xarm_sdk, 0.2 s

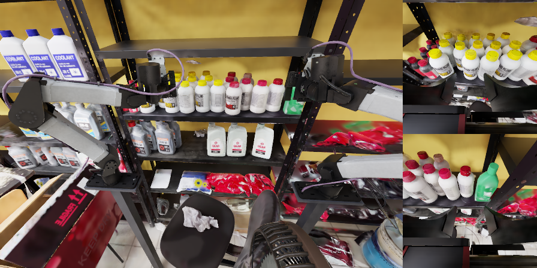R 263 -311 158, 98 1 -21, 1 -100 2, 72. L 297 229 164, 99 9 -5, 9 -100 -1, 73. Camera -416 -8 443, 80 9 -59, 9 -100 -3
right.set_servo_cartesian([263.3, -310.8, 157.5, 174.8, -78.0, 5.7])
right.set_gripper_position(701)
left.set_servo_cartesian([297.1, 229.4, 163.5, -170.9, -86.9, -4.2])
left.set_gripper_position(714)

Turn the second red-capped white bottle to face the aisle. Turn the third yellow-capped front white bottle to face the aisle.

right.set_servo_cartesian([278.1, -288.8, 182.3, 252.6, -86.1, -75.2])
right.set_gripper_position(698)
left.set_servo_cartesian([300.7, 213.1, 176.0, 46.9, -86.7, 141.2])
left.set_gripper_position(704)
